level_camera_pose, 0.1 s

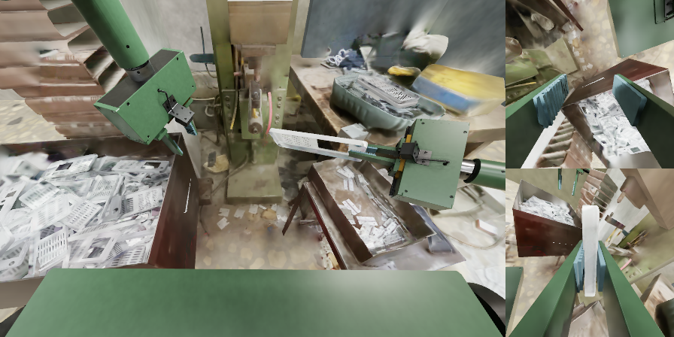R 225 263 269, -84 21 50, 36 -49 80, 11. L -156 255 298, 6 99 16, -37 17 -91, 54. Base. Head 0 50. Camera 1259, 0 77 64, 100 0 0
R556566317416521550536451580011 L461564324506599516463517409054 B500500500 E500500

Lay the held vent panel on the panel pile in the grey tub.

R571561321420525555535444575000 L461564324506599516463517409055
